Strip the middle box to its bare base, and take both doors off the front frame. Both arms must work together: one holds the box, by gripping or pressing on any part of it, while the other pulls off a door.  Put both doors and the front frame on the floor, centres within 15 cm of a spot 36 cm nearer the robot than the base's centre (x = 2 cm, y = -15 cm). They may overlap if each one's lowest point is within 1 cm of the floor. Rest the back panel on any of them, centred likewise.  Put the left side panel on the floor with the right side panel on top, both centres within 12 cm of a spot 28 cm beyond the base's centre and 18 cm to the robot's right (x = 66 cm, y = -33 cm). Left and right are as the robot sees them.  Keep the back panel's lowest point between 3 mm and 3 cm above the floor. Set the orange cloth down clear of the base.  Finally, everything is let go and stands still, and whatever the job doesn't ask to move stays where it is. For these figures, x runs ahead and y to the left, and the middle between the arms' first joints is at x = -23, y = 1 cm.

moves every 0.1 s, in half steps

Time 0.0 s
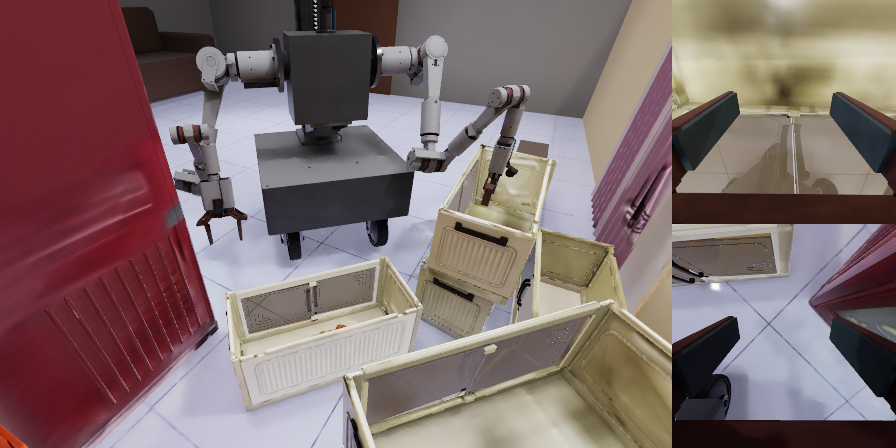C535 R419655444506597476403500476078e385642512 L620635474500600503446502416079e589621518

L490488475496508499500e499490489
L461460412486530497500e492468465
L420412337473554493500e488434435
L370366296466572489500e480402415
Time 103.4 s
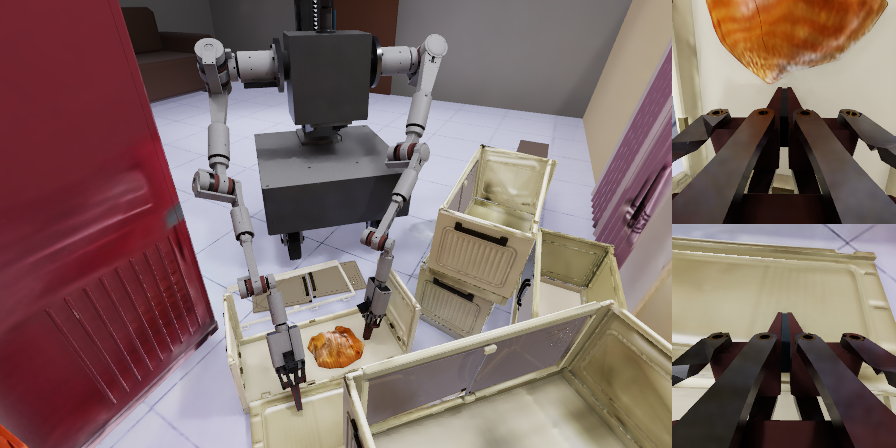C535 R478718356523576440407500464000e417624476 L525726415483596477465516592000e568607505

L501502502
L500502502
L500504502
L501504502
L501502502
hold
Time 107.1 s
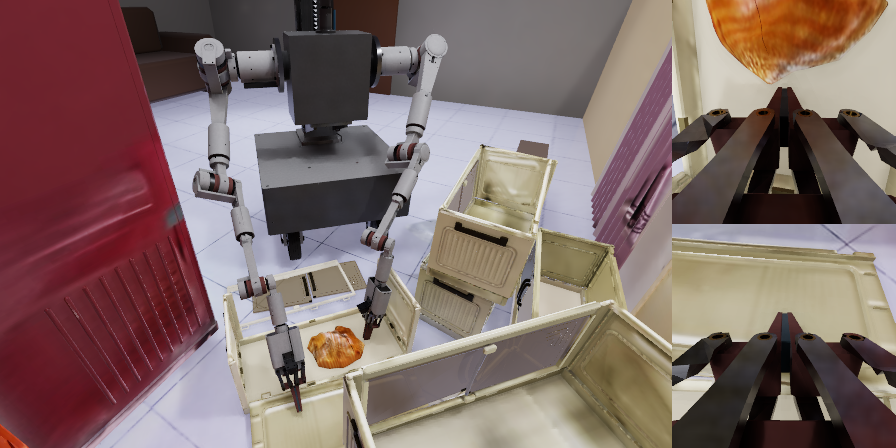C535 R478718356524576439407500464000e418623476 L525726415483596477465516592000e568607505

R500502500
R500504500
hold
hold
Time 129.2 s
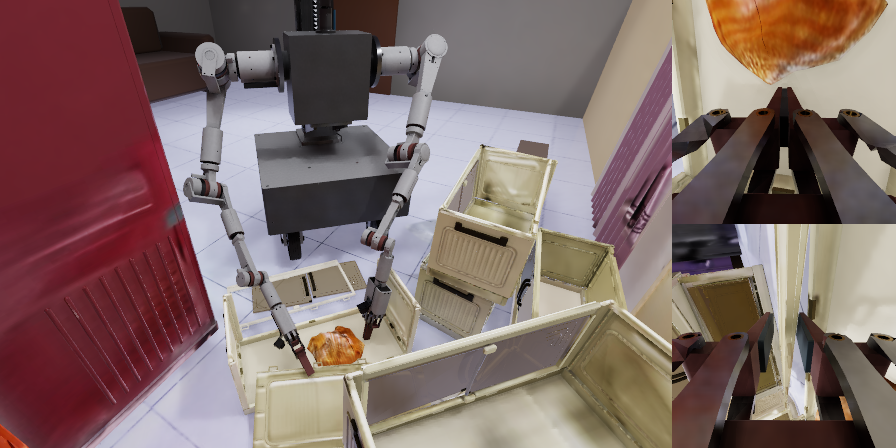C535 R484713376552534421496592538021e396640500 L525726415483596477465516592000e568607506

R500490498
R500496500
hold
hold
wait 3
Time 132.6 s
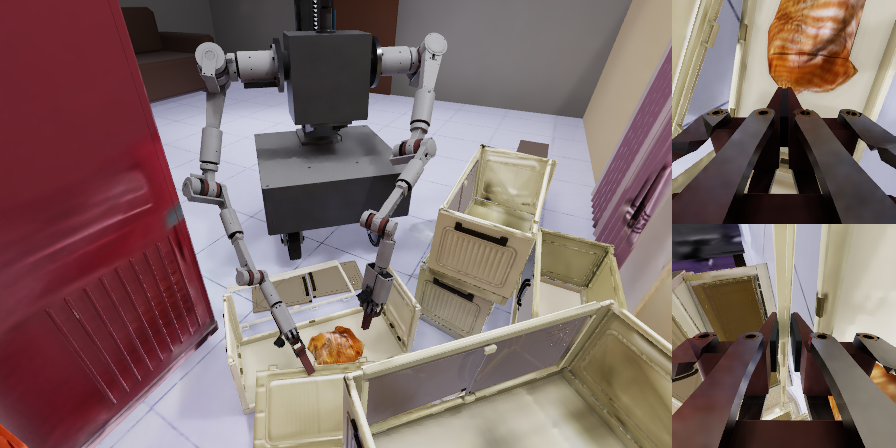C535 R484711376552533421497593537009e396640500 L523702408483597481445507583000e572601501

L499350471507466504500e534462473
L502340482507466504500e536460474
L508340494508470502500e535458476
L511346505506470500500e533456477
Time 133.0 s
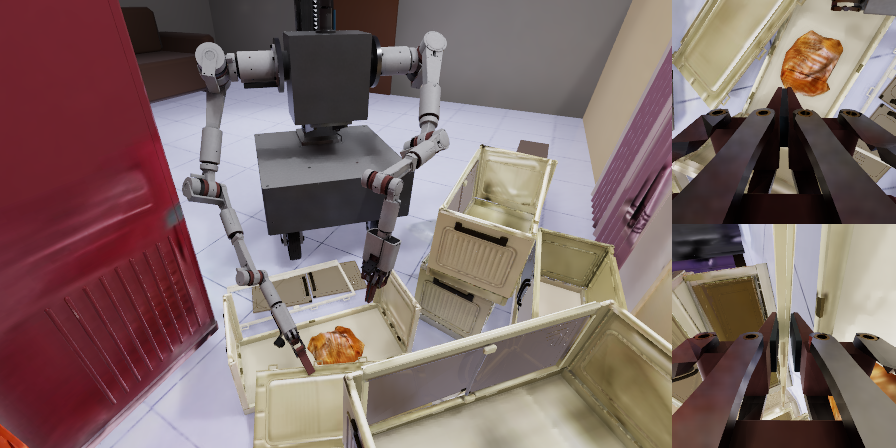C535 R484711376552533421497593537009e396640500 L523674407485598484428500569000e579594496

L511356513504472499500e532458479
L518376519505476497500e529462483
L518396519503482497500e522468487
L513426516500488498500e517478492
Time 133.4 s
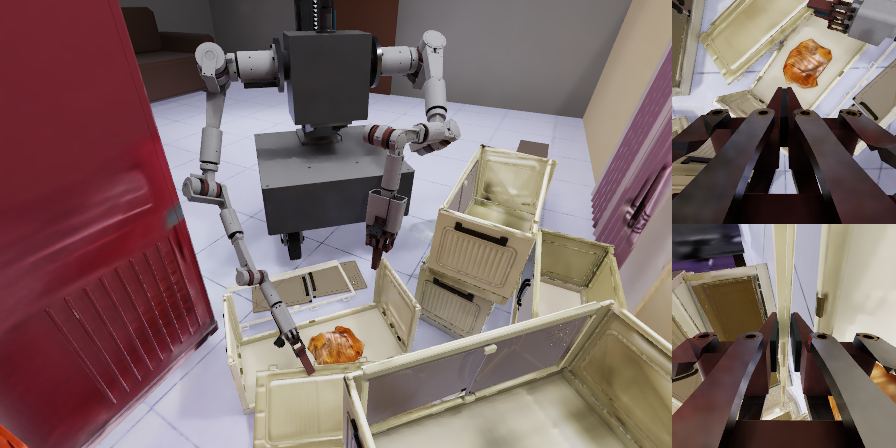C535 R484711376552533421497593537009e396640500 L527645411490598485415499553000e584585492

L510456511500492498500e512486495
L503482503e505494497
L500496500
hold
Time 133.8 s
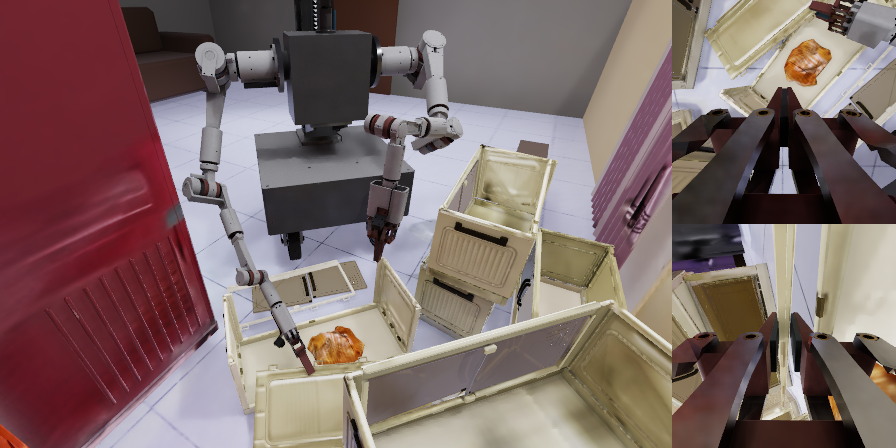C535 R484711376552533421497593537009e396640500 L527642412491598485414500551000e586584492

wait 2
R501490502e497502505
R500468508500504500492e481506518
R500444516e467508531
R498428524498502501491e458508537
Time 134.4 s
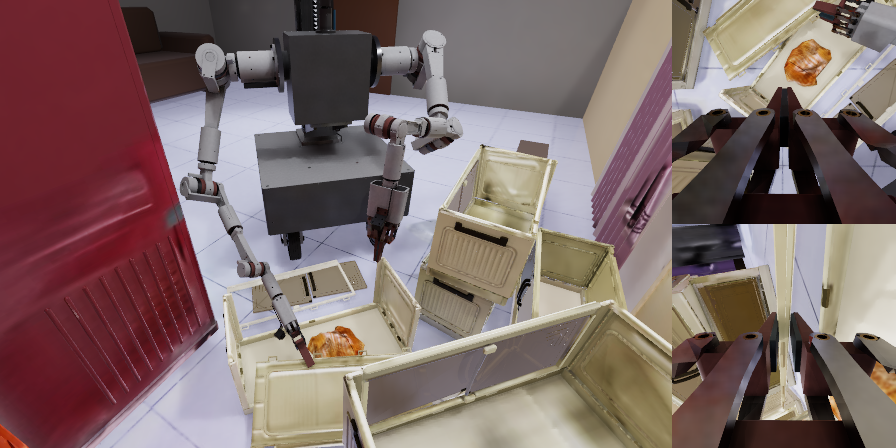C535 R484705379550535420498592539010e391641505 L527641412491598485414500551000e586584492

R497430528e463508538
R498452522e477506527
R499482510e489502512
R500496502
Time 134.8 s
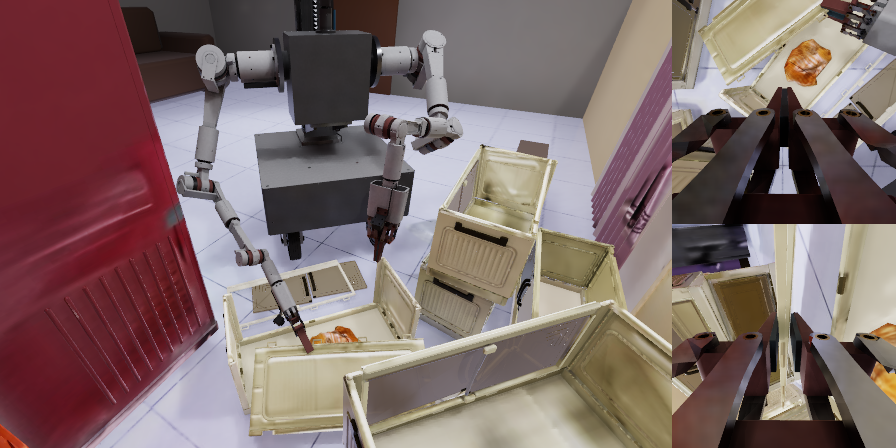C535 R484698383549534420498592539010e387642509 L527641412491598485414500551000e586584492

hold
hold
hold
R502496500500500500491e500500500
R503492503502502499491e500500502
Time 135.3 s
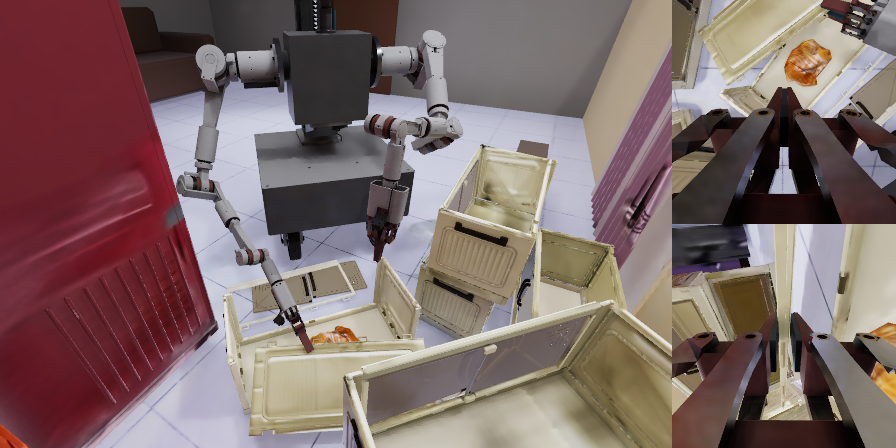C535 R484697383549535420499592539010e387642510 L527641412491598485414500551000e586584492

R507486506507504496491e502502507
R510478511512506493491e505504512
R511470515515510491491e506506516
R513462522515510489491e507506520
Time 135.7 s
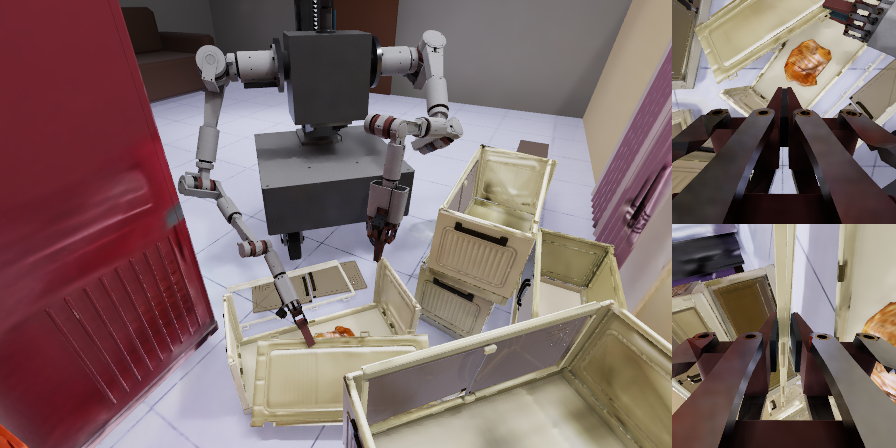C535 R485692386546540421506588547010e387643512 L527641412491598485414500551000e586584492

R512456528518512488491e507506522
R508454533522512487491e508508525
R506446541524512486491e512508528
R500442548525514484491e511508530
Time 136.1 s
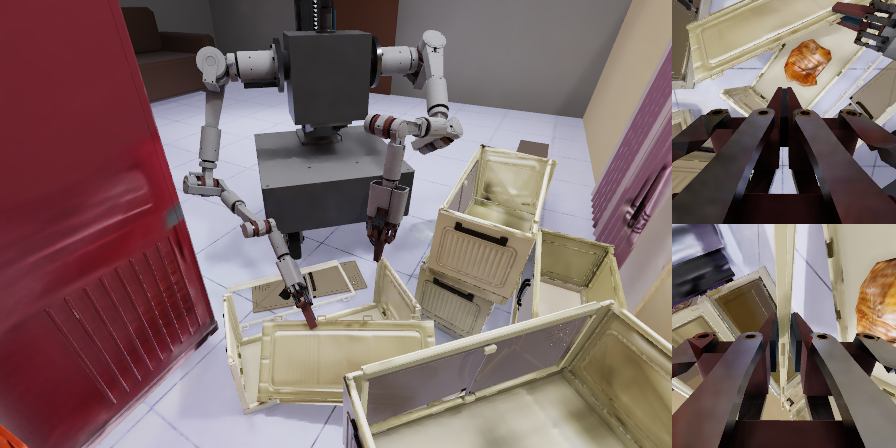C535 R486683394543549424519577561010e389645517 L527641412491598485414500551000e586584492

R496442555524512486491e511508532
R491436562526512486491e512506532
R485436568528512487491e512506532
R479440575526512488491e510506534
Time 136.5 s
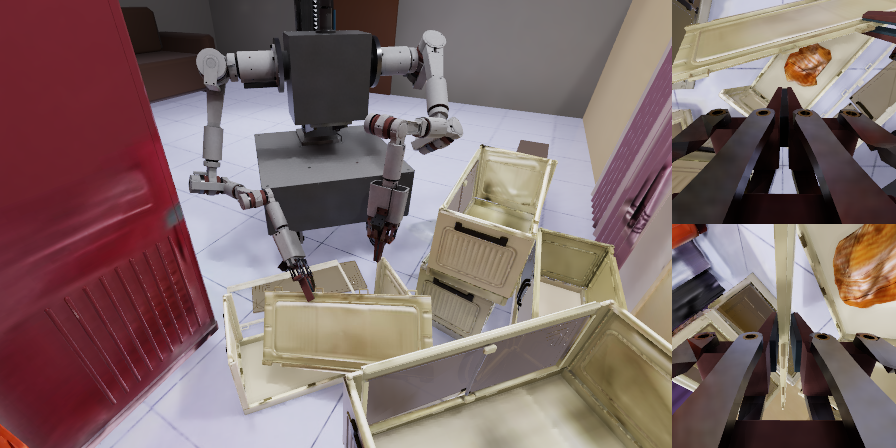C535 R484669407542559431532561572010e392646524 L527641412491598485414500551000e586584492

R474436580526512488491e510506535
R468438585526510488491e510504534
R463442588525510490491e510504535
R461446589523510491491e510504534
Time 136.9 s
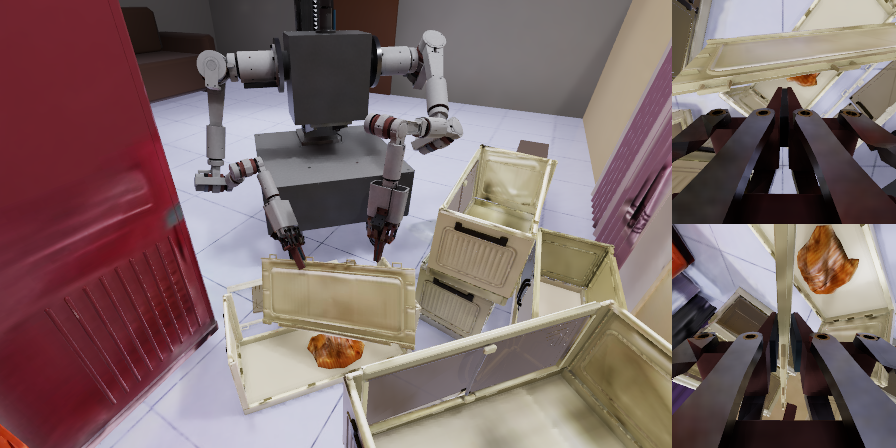C535 R477657426541569440543543579010e394647530 L527641412491598485414500551000e586584492

R458452591520508493491e508502533
R457458590517508496491e509502531
R459462587517506498491e510502527
R461468581515504500491e509500523
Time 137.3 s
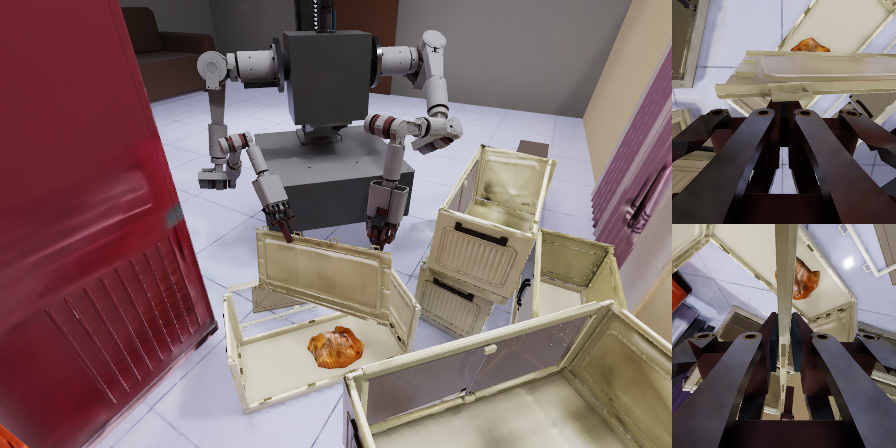C535 R468649444541576449552526581010e395647535 L527642413491599486414499551000e586584492

R463474571512502501491e507500522
R461476562502502507491e527502550
R462478567499506506491e559508593
R461476581499508504491e569512608
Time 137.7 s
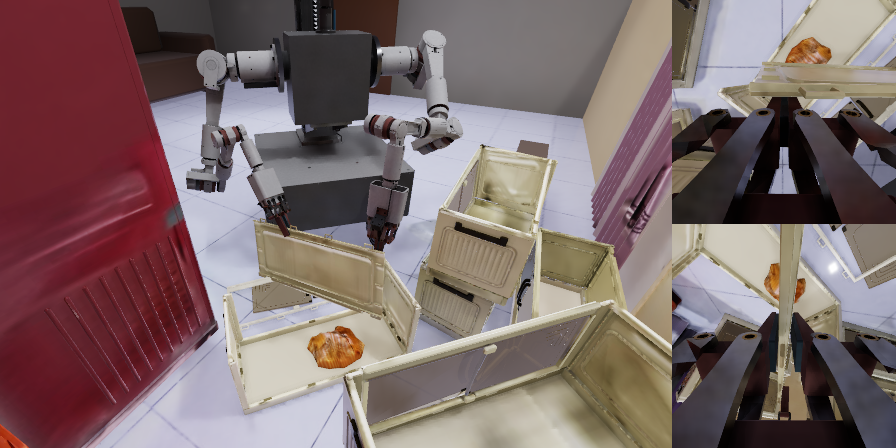C535 R466647448541579455551522584010e388646527 L528642413491599486414500551000e586584492

R458476584501508504491e571512611
R458476584501510504491e571512611
R458476582501510504491e571512611
R458476582501510504491e571512611
R458476582501512502491e571512611
R458476582501512502491e571512611
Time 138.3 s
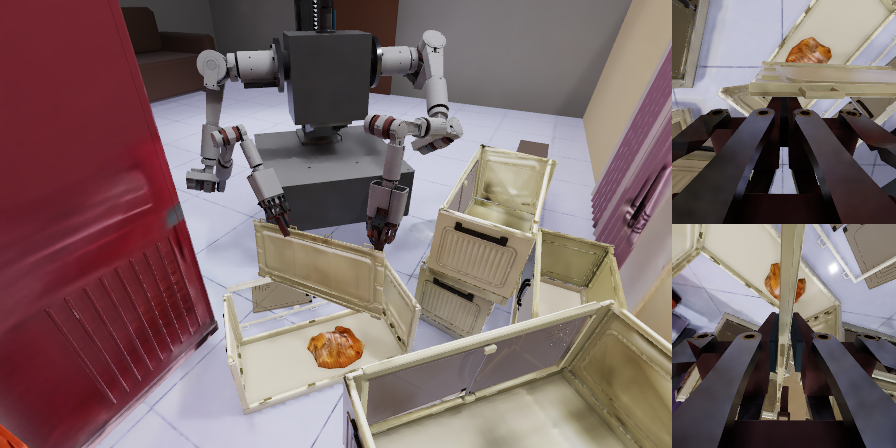C535 R465647448541579454550522584010e388646527 L528642413491599486414500551000e586584492

R458476582501512502491e571512611
R458476582501512502491e571512611
R458476582501512502491e571512611
R458476582501512502491e571512611
R458476582501512502491e571512611
R458476582501512502491e571512611
R458476582501512502491e571512611
R458476582501512502491e571512611
R458476582501512502491e571512611
R500500500500500500491 L506500510
L511500521
L513500524
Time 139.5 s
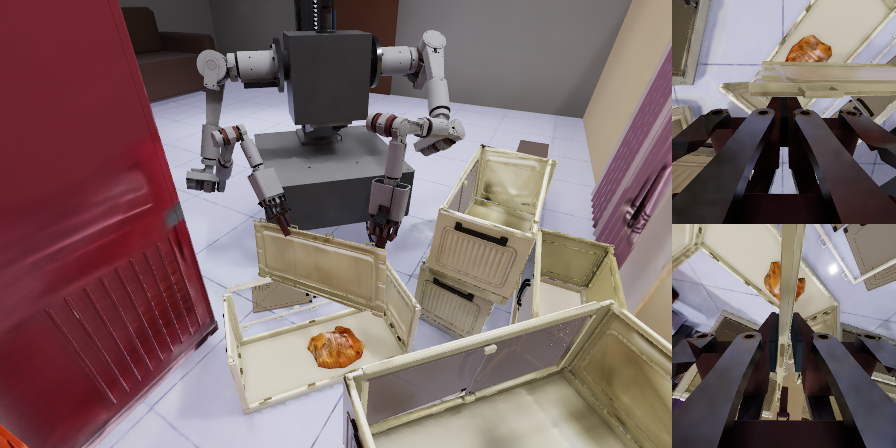C535 R466647448542579455547524585010e388646527 L529641415491599485414500551000e588586492

L513500524
L512492519
L510484517
L509478515
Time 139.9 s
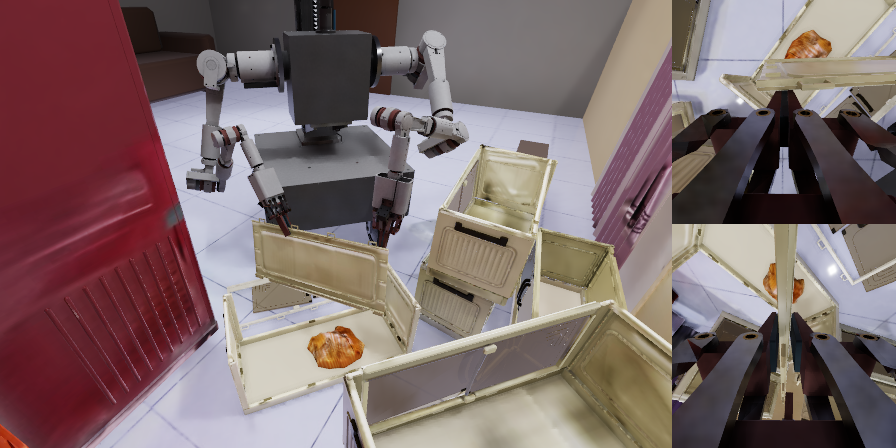C535 R466647448542579455548523585010e388646527 L531639418491598485414500551000e591588493

L504486507
L503484503
L505476505
L505474503
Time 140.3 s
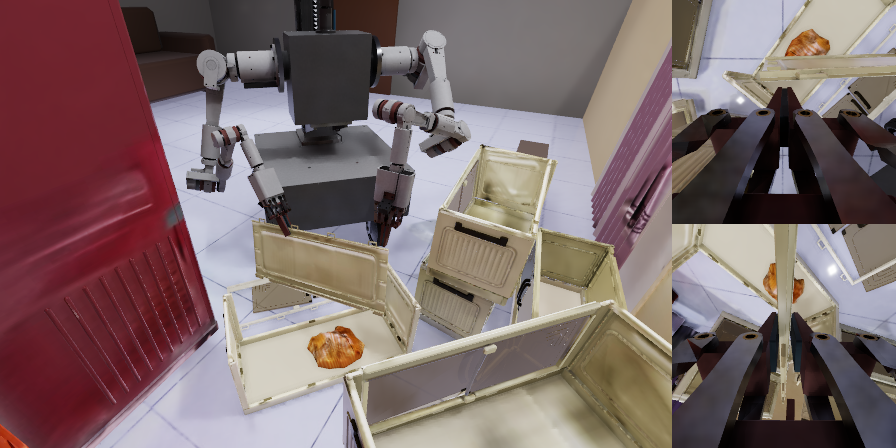C535 R466647448542579455548523585010e388646527 L532636420491598485414500551000e593587493

L505474503
L503472505
L503472505
L505474503
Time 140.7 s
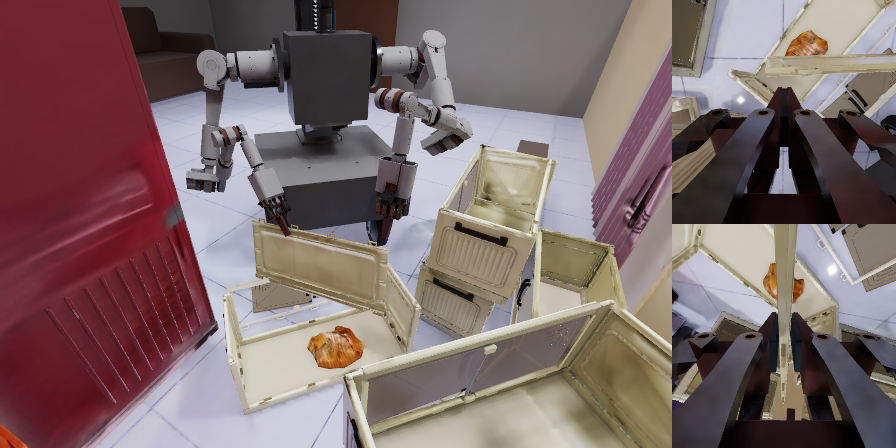C535 R466647448542579455548523585010e388646527 L533629421491598485414500551000e593584492

L505474503
L503472503
L503472503
L503472503
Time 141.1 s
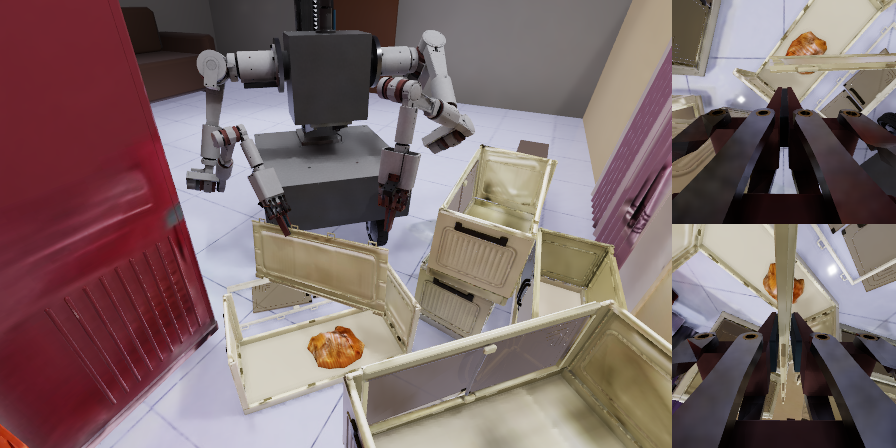C535 R466647448542579455548523585010e388646527 L534623422491598485414500551000e594582491

L505472503
L505472503
L503472503
L503476503
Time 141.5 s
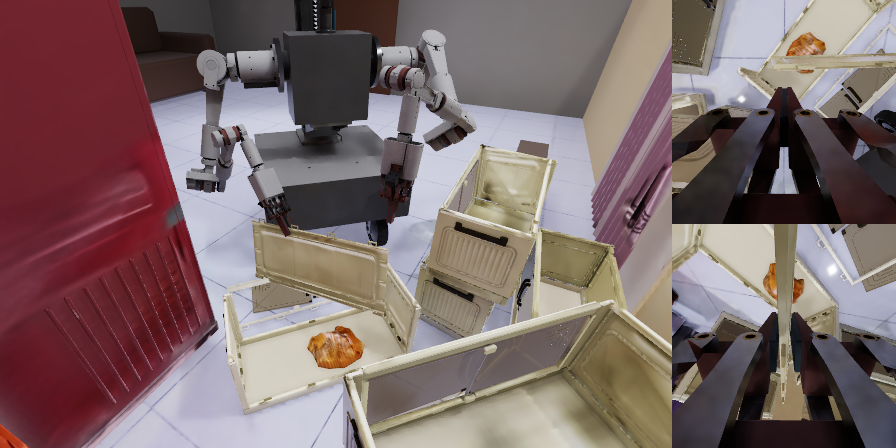C535 R466647448542579455548523585010e388646527 L535618422491598485414500551000e594579491

L502486500
hold
hold
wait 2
R481512512503496503491e490500508
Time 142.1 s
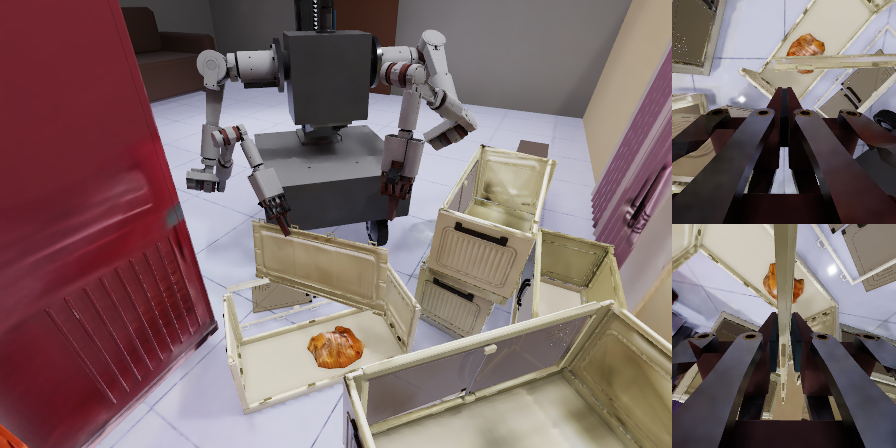C535 R466647448542579455548523585010e388646527 L535617422491598485414500551000e594578490

R434536541514488512491e465496524
R385554572522480520491e440490542
R361550591523474522491e432486557
R370536589519474521491e451488564
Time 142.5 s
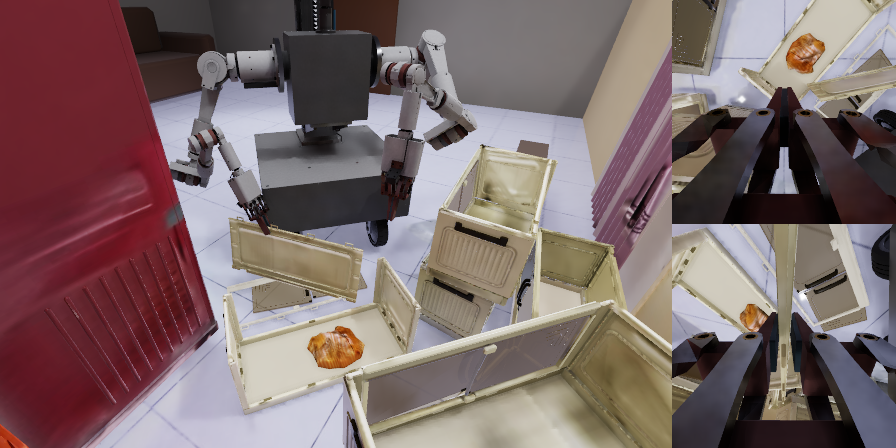C535 R447657463539589475531513594010e372642531 L535617422491598485414500551000e594578490

R412518562511482515491e495500559
R464504526500494506491e541516550
R492498506e565526543
Re570528541
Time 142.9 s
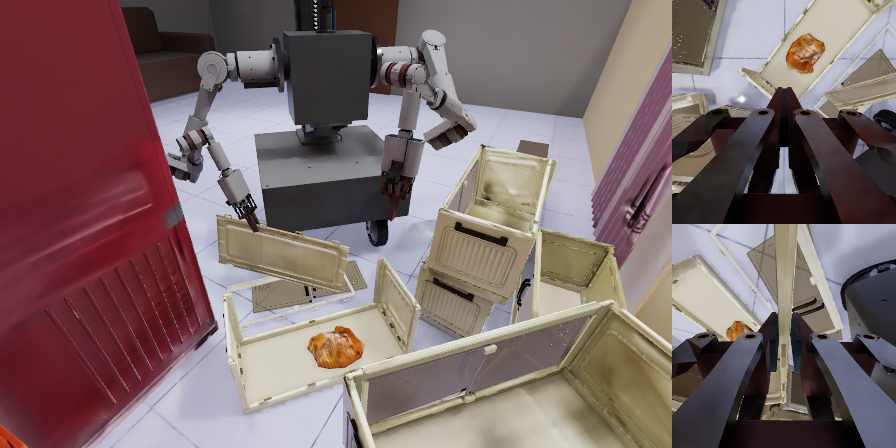C535 R435660471535593485521508597010e362638534 L535617422491598485414500551000e594578490

Re570528541
R500498502494502500491e570528541
Re570528541
Re570528541
Re570528541
Re570528541
Re570528541
Re570528541
Re570528541
Re570528541
Re570528541
R502502500500498500491e500500502
R508504500499494498491e498500508
R516508502496488493491e496498517
R524510504494482490491e492498525
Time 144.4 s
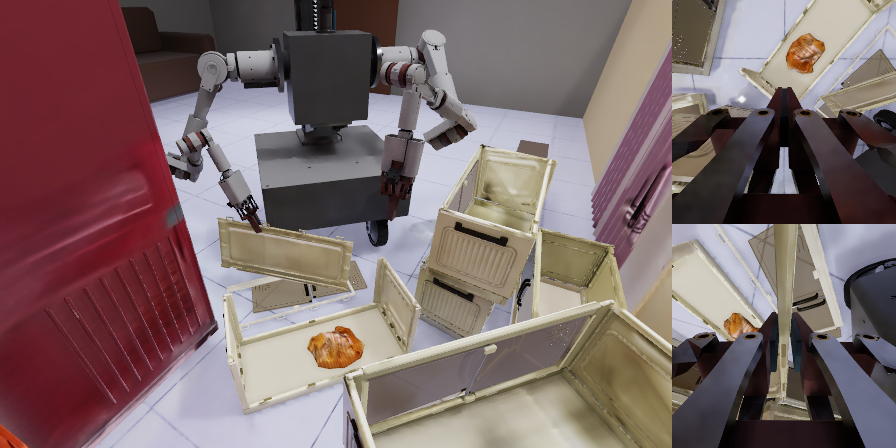C535 R438660470538591484517510598010e362638535 L535617422491598485414500551000e594578490

R530514505492478490491e493498527
R534516504489476487491e491496535
R535520507487474484491e487494542
R536520505486472484491e487492544
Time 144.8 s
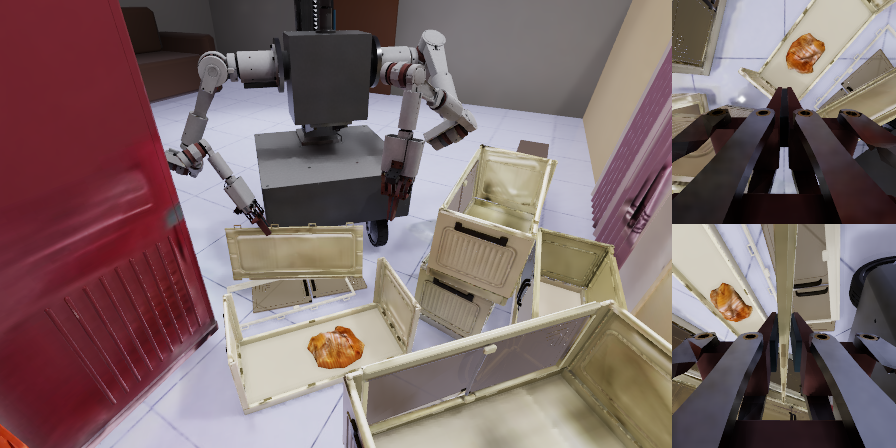C535 R445662470550585485500518598010e360637543 L535617422491598485414500551000e594578490

R536520505484474483491e488490547
R532520502480478482491e487488550
R527522501477480484491e484484554
R519522499477482486491e485482552
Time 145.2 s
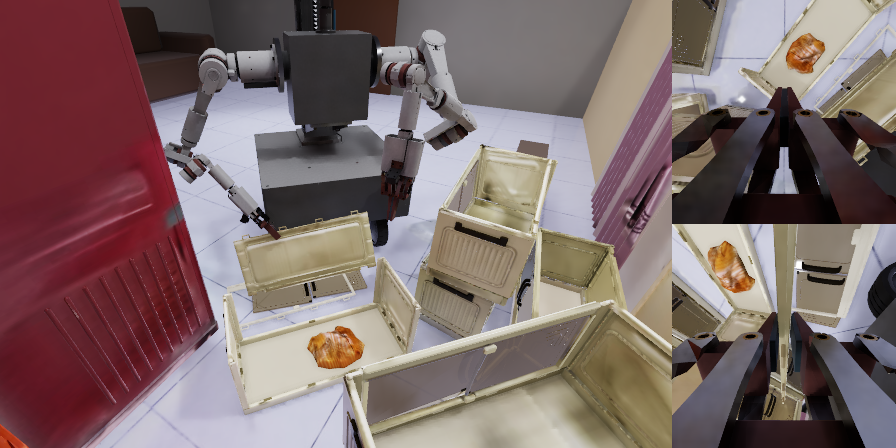C535 R453667469565574481484537591010e356634555 L535617422491598485414500551000e594578490

R512524495474484487491e485480552
R504524493474488489491e484478554
R496528493473494491491e486476554
R486528488472496495491e487474552
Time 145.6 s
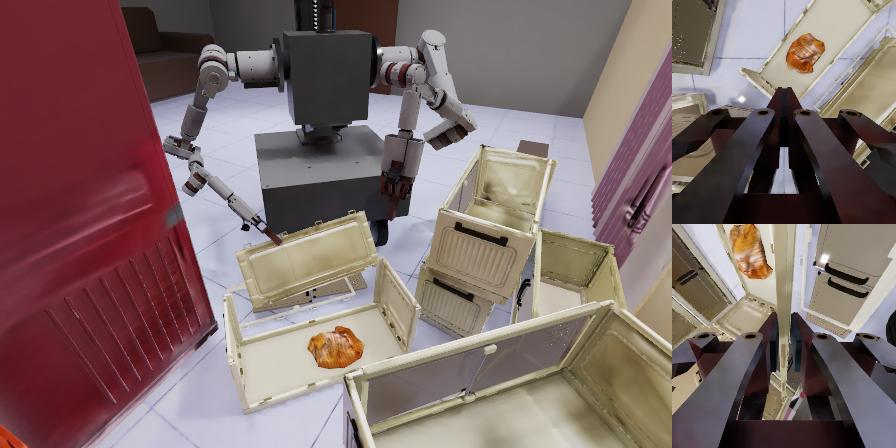C535 R453671467572563471480558579010e353630566 L535617422491598485414500551000e594578490

R477532492475498500491e486476546
R472532489477502500491e487476542
R469532492479502503491e490476539
R467530494482502506491e492478533
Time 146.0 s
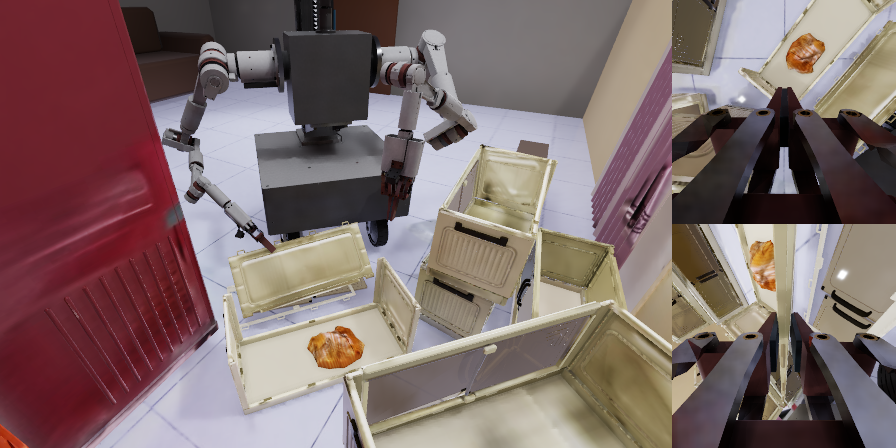C535 R448676464571558461480570568010e351625574 L535617422491598485414500551000e594578490

R468528496486504507491e493482527
R472524497488504507491e494484523
R480518499491502504491e494488515
R487510501e496492509
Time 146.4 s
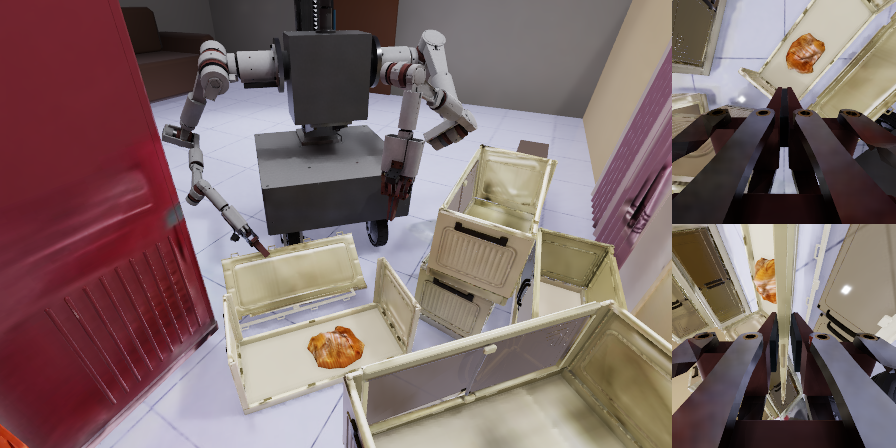C535 R442681463568557454478576561010e350622579 L535617422491598485414500551000e594578490

R494506500e499498504
R498502500
hold
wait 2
R500502502e503500503
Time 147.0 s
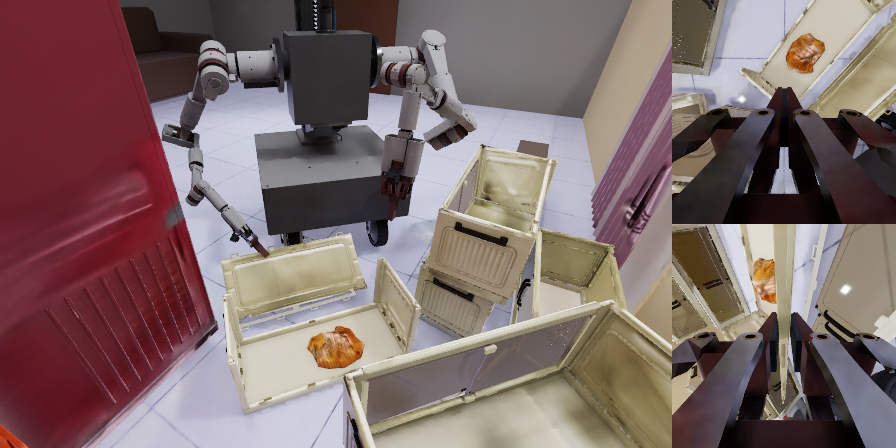C535 R442682463568557454478576561010e349622579 L535617422491598485414500551000e594578490

R499510506500498502491e506500508
R496518509498496500491e512502511
R493526513499496498491e518502517
R488532515499496498491e523502522
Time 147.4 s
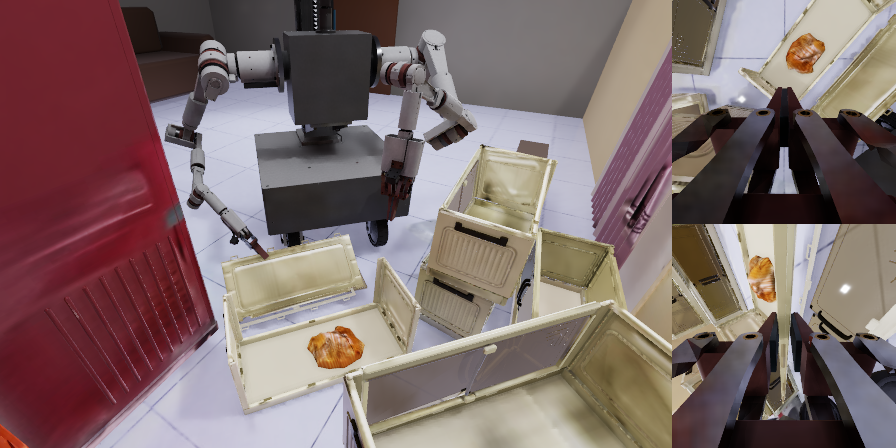C535 R441685465569556455476577560010e352622581 L535617422491598485414500551000e594578490

R487534519495496497491e527502525
R484536521493496494491e528502528
R482538522495498495491e530502526
R481536520493500494491e530502526
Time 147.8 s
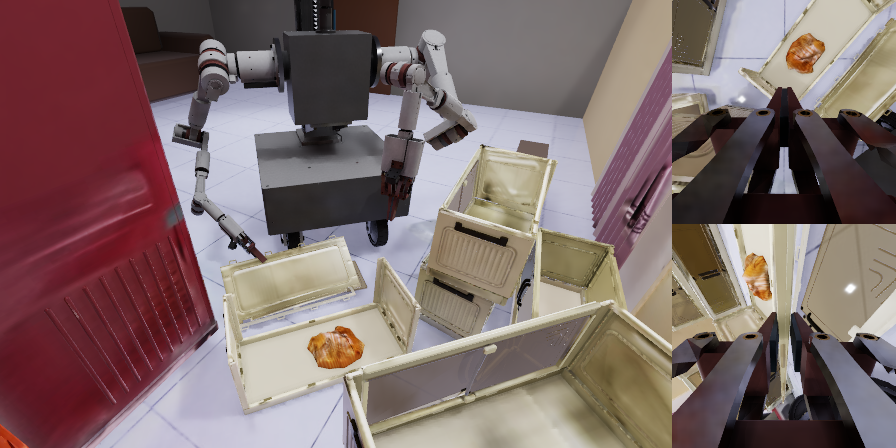C535 R437693469573551454477581554010e358623587 L535617422491598485414500551000e594578490

R480534522491500494491e530500526
R478532521491502496491e529500524
R479528517493504496491e525498523
R482524516495504497491e522498518
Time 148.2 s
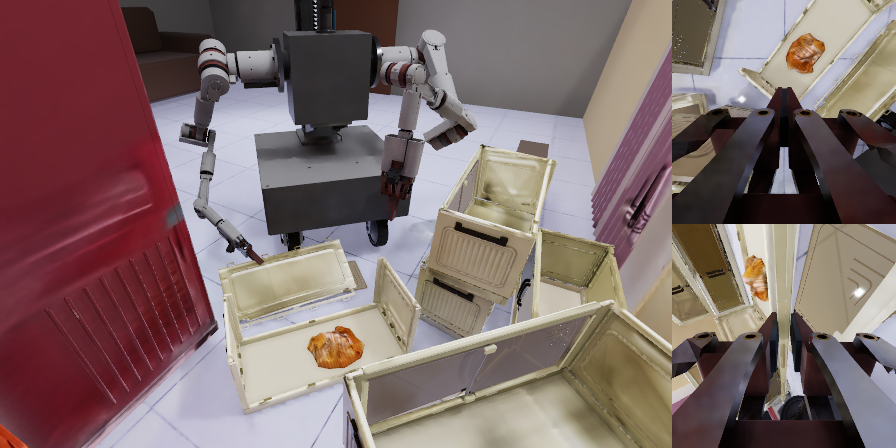C535 R433699473574546451479585549010e363623591 L535617422491598485414500551000e594578490

R486518513494504499491e517498515
R492510508e510498511
R497504503e503500503
hold
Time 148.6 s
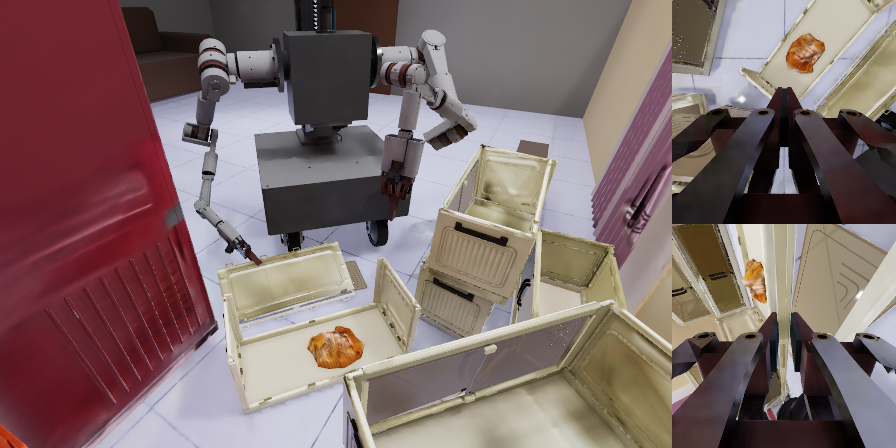C535 R431701475573545448481586547010e365623593 L535617422491598485414500551000e594578490

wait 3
R499512504498500500536
R498522510500500500536
R498526510500500500530
R496526507500500500511
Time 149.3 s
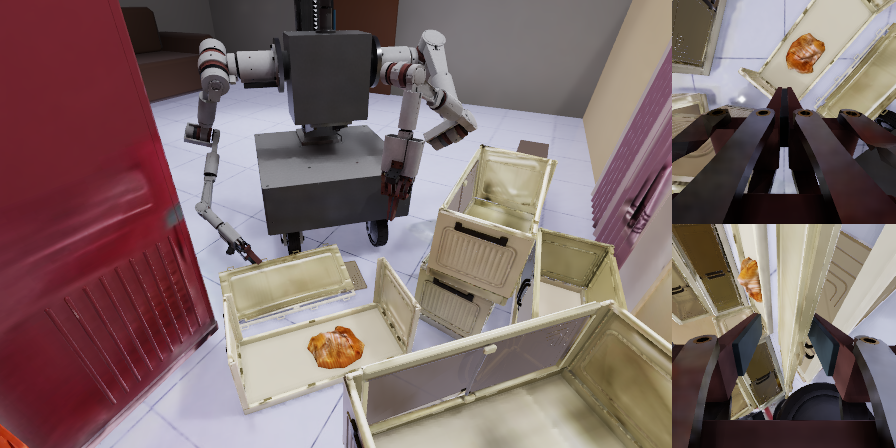C535 R431705477573544448481586547044e367623593 L535617422491598485414500551000e594578490

R496528507
R496526507
R495522511
R492518515
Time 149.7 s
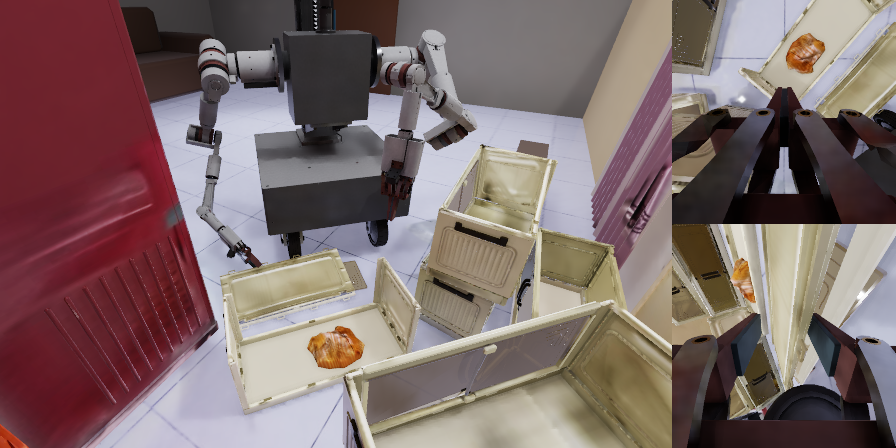C535 R430710479573544448481586547044e369624593 L535617422491598485414500551000e594578490

R492518516
R492518516
R492516515
R493514511
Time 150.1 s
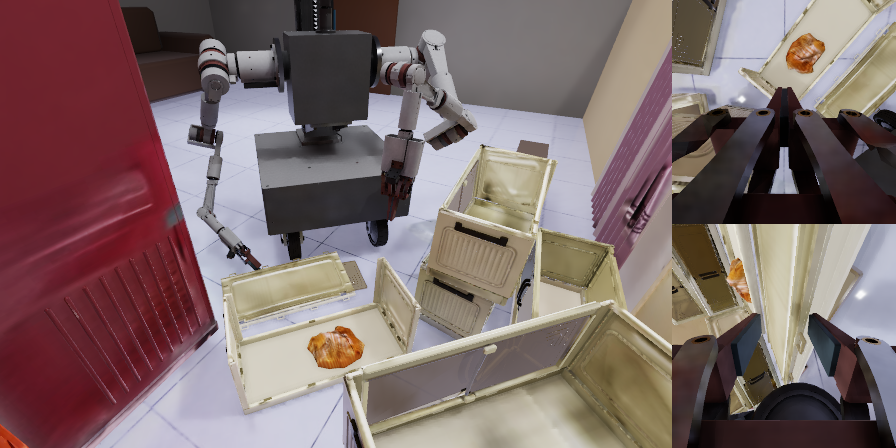C535 R428713481573544448481587546044e370625593 L535617422491598485414500551000e594578490

R496510509
R491496510
R485484511
R483480510
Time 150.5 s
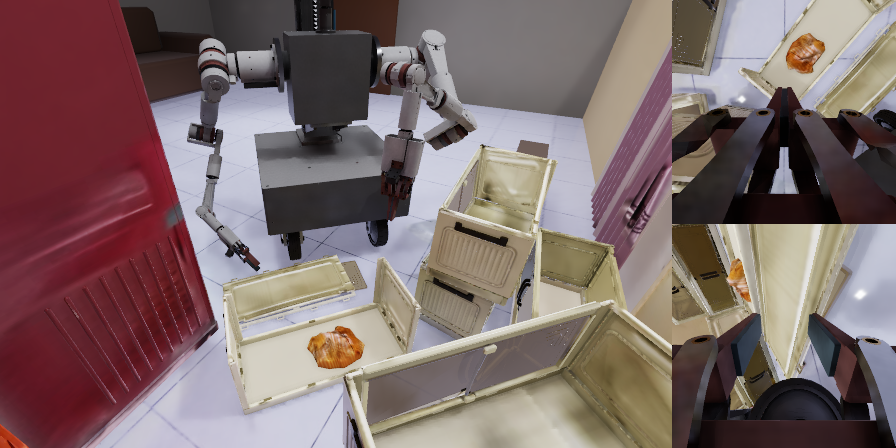C535 R426712483573544448481587546044e370623595 L535617422491598485414500551000e594578490

R483480510
R483480510
R488486507
R495496503
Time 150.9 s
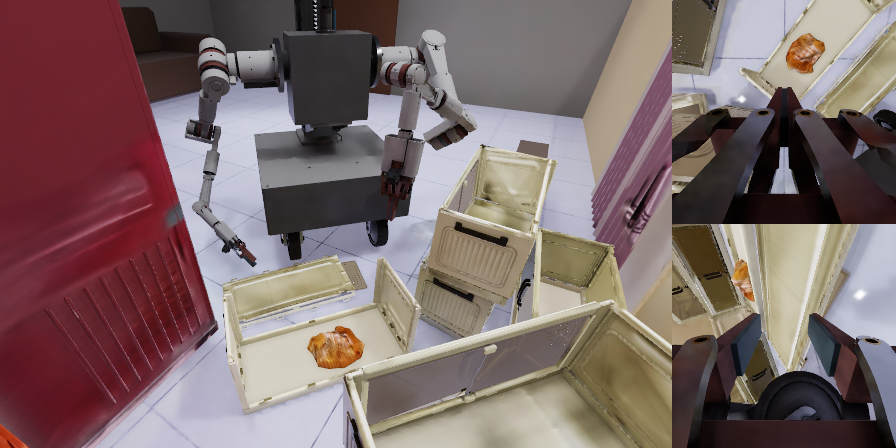C535 R424709485573544448481587546044e368621597 L535617422491598485414500551000e594578490

hold
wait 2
L494510499e498504501
L480542489501506502500e489514503
L464582480503512505500e478526507
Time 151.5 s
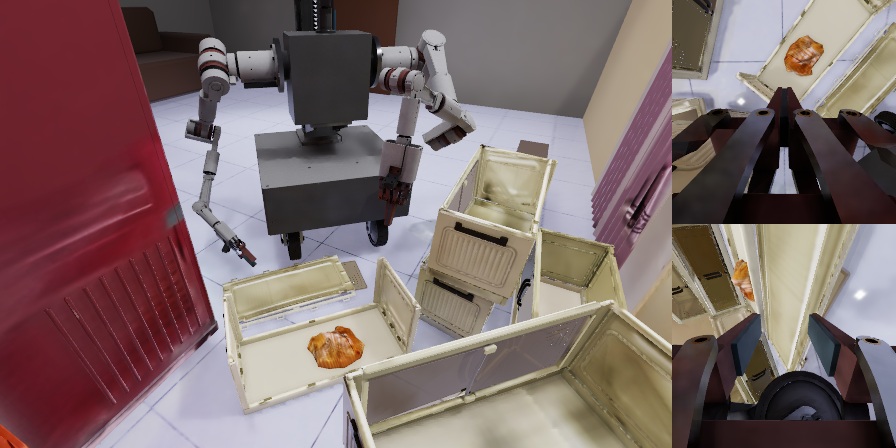C535 R424709485573544448481587546044e368620597 L533622420489598485416499554000e593580491

L450622477507514506500e466538510
L442656477506518508500e457544514
L440682485504522507500e452552519
L445702496503524505500e447554524
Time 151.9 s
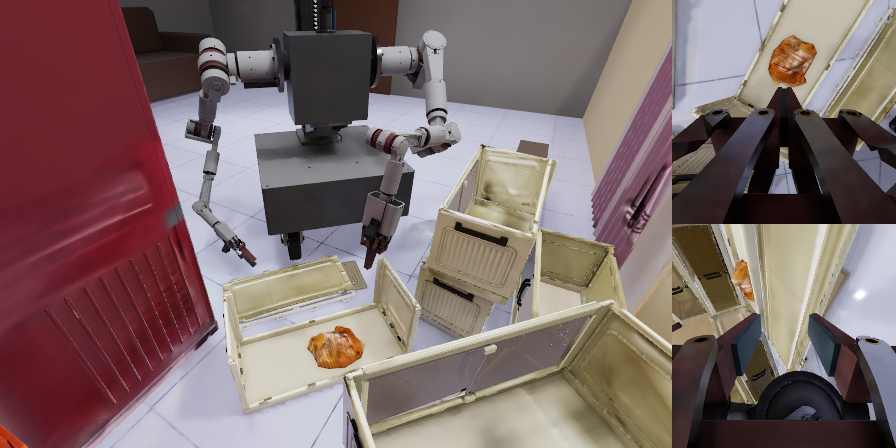C535 R424709485573544448481587546044e368620597 L522650415482598489423493564000e585588493

L452710509501524502500e442552526
L463710524498526500500e441550528
L472702536497526497500e445546531
L484684547495526495500e445540529
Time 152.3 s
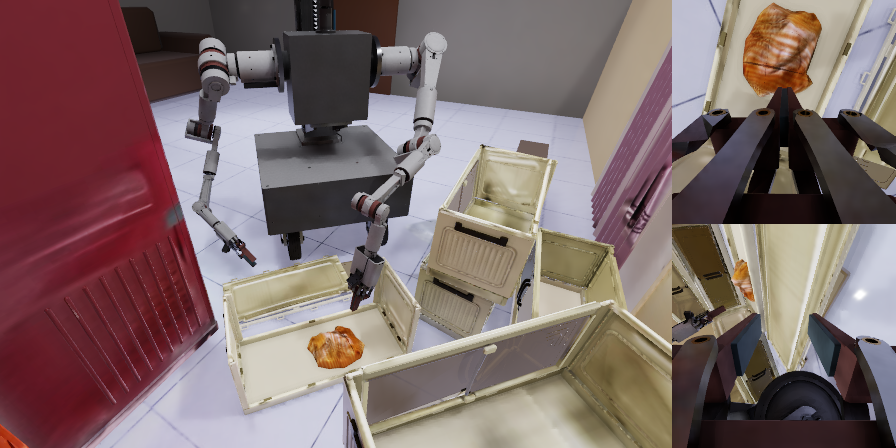C535 R424709485573544448481587546044e368620597 L514699418480598490439496579000e572599499

L489658551495524495500e453534529
L496628547497522495500e459526525
L500592539497516497500e470520519
L497552526498508500500e491516512
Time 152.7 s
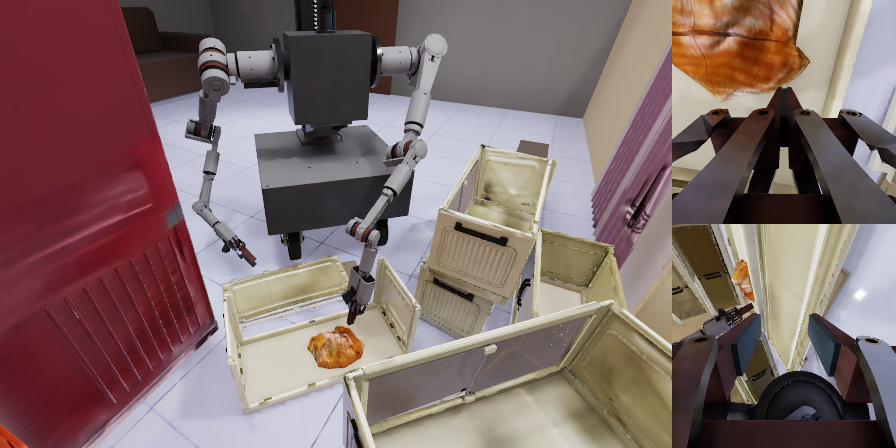C535 R424709485573544448481587546044e368620597 L513722426482598490451500587000e565604504

L503520511e495506505
L501504504
hold
hold
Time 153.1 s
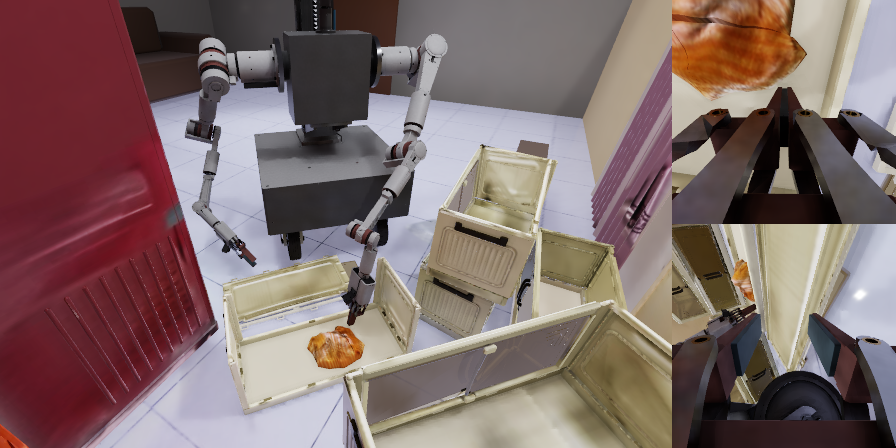C535 R424709485573544448481587546044e368620597 L513724427482598490452500588000e564605505

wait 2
L502504500
L501506502
L501504502
L501502502
